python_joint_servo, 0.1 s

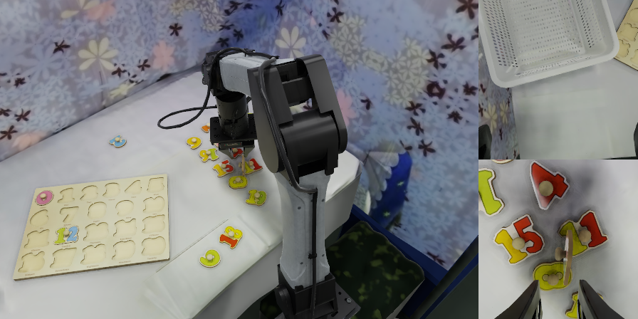R joints -17 108 81 -57 7 18, 350 -353 75, 6 -14 -99, -57 -82 8, 28. L joints 13 76 98 -85 6 11, 267 275 314, 48 1 -87, 1 -100 0, 98. Camera -130 6 707, 54 -41 -74, -61 -80 0
right.servo_j([-0.288, 1.884, 1.415, -1.002, 0.116, 0.311])
right.gripper.move(0.028)
left.servo_j([0.228, 1.318, 1.715, -1.475, 0.105, 0.200])
left.gripper.move(0.098)

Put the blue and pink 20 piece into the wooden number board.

right.servo_j([-0.299, 1.885, 1.427, -0.985, 0.135, 0.380])
